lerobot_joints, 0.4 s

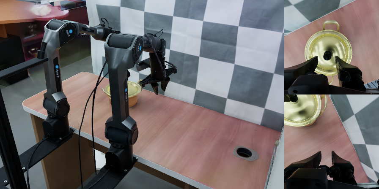R joints 6 91 -64 0 53 -52, 338 -98 125, 26 5 -96, 85 -48 21, 31. L joints -11 96 -68 0 59 14, 335 101 107, 13 -5 -99, -39 -92 0, 53. Camera -562 -602 666, 73 48 -48, 55 -83 1
{"right_j1.pos": 6.1, "right_j2.pos": 90.6, "right_j3.pos": -63.7, "right_j4.pos": 0.4, "right_j5.pos": 52.6, "right_j6.pos": -51.8, "right_grip.pos": 35, "left_j1.pos": -10.6, "left_j2.pos": 95.9, "left_j3.pos": -68.3, "left_j4.pos": -0.1, "left_j5.pos": 59.3, "left_j6.pos": 14.1, "left_grip.pos": 59}

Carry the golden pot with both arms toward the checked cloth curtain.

{"right_j1.pos": 10.4, "right_j2.pos": 94.8, "right_j3.pos": -68.9, "right_j4.pos": -1.1, "right_j5.pos": 53.6, "right_j6.pos": -46.8, "right_grip.pos": 35, "left_j1.pos": -2.2, "left_j2.pos": 81.3, "left_j3.pos": -54.5, "left_j4.pos": -4.9, "left_j5.pos": 57.6, "left_j6.pos": 28.9, "left_grip.pos": 87}
